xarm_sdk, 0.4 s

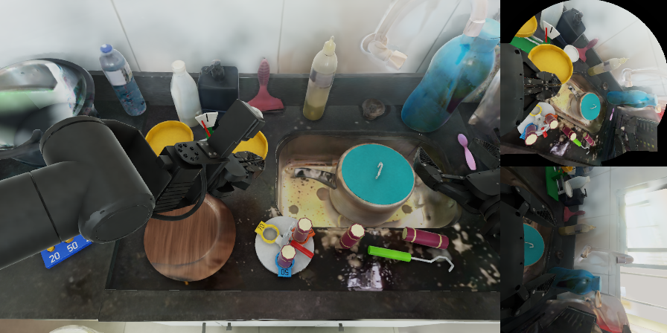R 477 -221 198, 95 16 -26, 16 -99 1, 108. L 447 144 169, 50 -50 -71, -77 -63 -10, 5. Camera 140 162 691, 50 -1 -87, -1 -100 0
right.set_servo_cartesian([476.6, -220.6, 198.0, 177.7, -74.8, 11.7])
right.set_gripper_position(850)
left.set_servo_cartesian([446.6, 143.7, 168.9, -171.8, -44.5, -56.4])
left.set_gripper_position(37)

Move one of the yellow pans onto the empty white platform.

left.set_servo_cartesian([454.8, 138.0, 166.9, -171.7, -44.4, -56.5])
left.set_gripper_position(0)
